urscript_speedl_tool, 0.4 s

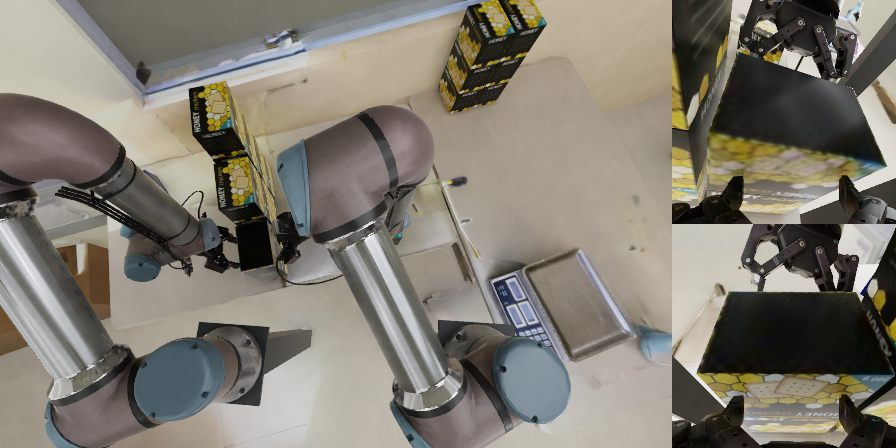R -228 981 232, -62 77 -14, -21 1 98, 88. L -345 982 204, 69 71 -12, 19 -34 -92, 88. Camera 1175, -4 96 29, 100 4 0

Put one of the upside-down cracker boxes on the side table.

speedl(in_tool([0.014, 0.001, 0.012, 0.00, 0.00, 0.00]), a=5) # right
rq_move(0) # right
speedl(in_tool([0.013, 0.000, 0.012, 0.00, 0.00, 0.00]), a=5) # left
rq_move(0) # left
